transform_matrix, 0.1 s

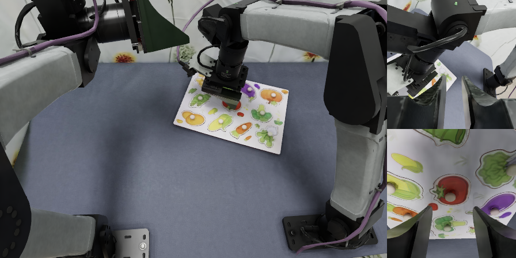R 356 -85 40, 3 0 -100, 93 -37 3, 50. L 329 63 275, 19 -98 -1, -83 -17 53, 19. Camera -25 77 565, 48 -7 -88, -8 -100 4
right matrix: 0.373 0.927 0.030 0.356 0.928 -0.374 0.004 -0.085 0.015 0.027 -1.000 0.040; gripper: 0.050
left matrix: 0.521 -0.832 0.191 0.329 0.096 -0.166 -0.981 0.063 0.848 0.530 -0.007 0.275; gripper: 0.019

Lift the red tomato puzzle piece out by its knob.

right matrix: 0.371 0.929 0.009 0.353 0.929 -0.371 0.001 -0.085 0.005 0.008 -1.000 0.042; gripper: 0.051
left matrix: 0.528 -0.831 0.178 0.327 0.090 -0.153 -0.984 0.061 0.845 0.536 -0.006 0.273; gripper: 0.020
